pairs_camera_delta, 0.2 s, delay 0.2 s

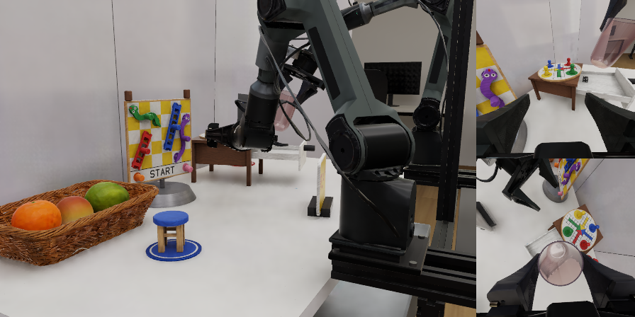R 128 -162 1169, -53 85 6, -65 -45 61, 68. L -5 -50 1060, -18 0 98, 98 7 18, 99. Camera 282, 0 -98 -18

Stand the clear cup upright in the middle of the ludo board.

R: position x=-28 y=+12 z=-47 rotation rx=+4.7 ry=-12.6 rz=+2.1 grip=-5 | L: position x=+20 y=-22 z=+3 rotation rx=-0.7 ry=+9.1 rz=+9.7 grip=+1
